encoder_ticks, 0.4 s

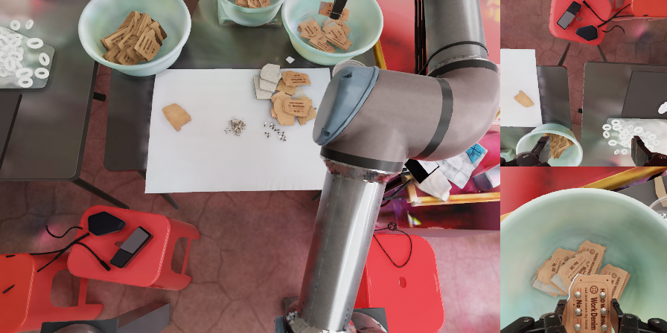R joints 79 -31 32 -91 -90 -81, 865 -338 122, 0 0 -100, -94 33 0, 50. L joints 73 -126 113 -102 -81 -15, 374 373 418, 45 2 -89, -2 100 1, 87. Camera 178 -44 768, 32 -5 -95, -3 -100 4
2947,1697,2413,1014,1019,1127,50,2880,618,3328,888,1124,1872,87

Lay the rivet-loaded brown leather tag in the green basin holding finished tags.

2949,1712,2442,969,1019,1128,10,2880,618,3328,888,1124,1872,87
